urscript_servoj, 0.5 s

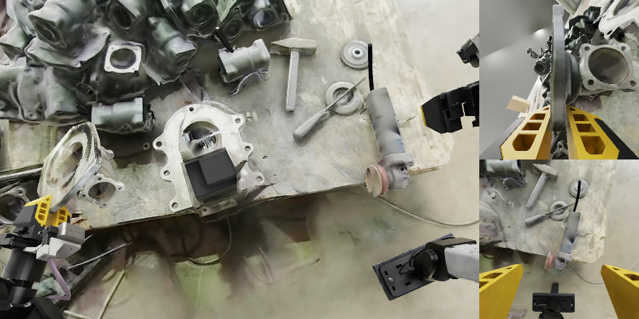R joints -13 76 97 -84 -6 -11, 270 -351 308, 45 2 -89, 0 -100 -2, 94. L joints 30 78 37 26 57 68, 371 367 222, 88 -46 -15, -37 -44 -82, 12. Camera 151 86 807, 29 -11 -95, -35 -94 0
servoj([-0.2185, 1.3330, 1.6881, -1.4731, -0.1059, -0.1848]) # right
rq_move(0) # right
servoj([0.5305, 1.3661, 0.6410, 0.4586, 1.0008, 1.1947]) # left
rq_move(223) # left

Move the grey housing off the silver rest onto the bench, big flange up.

servoj([0.5310, 1.7766, 0.6049, 1.1689, 1.2319, 1.4418]) # left
rq_move(255) # left
